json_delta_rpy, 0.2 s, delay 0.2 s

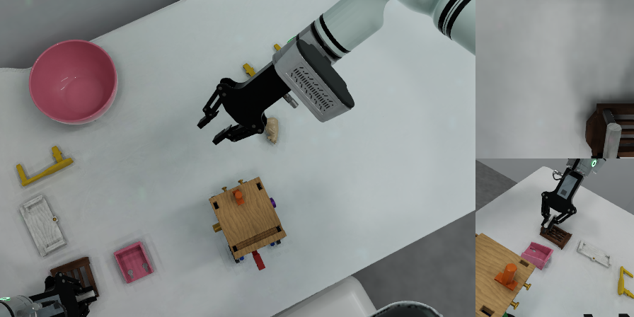R 392 -43 174, 0 80 -60, 86 30 40, 25. L 280 245 34, -1 -43 -90, 99 -12 5, 9. Camera 171 35 949, 21 -11 -97, -47 -88 0

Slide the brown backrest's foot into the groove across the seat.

{"right": {"grip": 0.39}, "left": {"position": {"x": 1.6, "y": -5.5, "z": 19.0}, "rotation": {"roll": -3.0, "pitch": -1.1, "yaw": 5.3}, "grip": 0.00}}
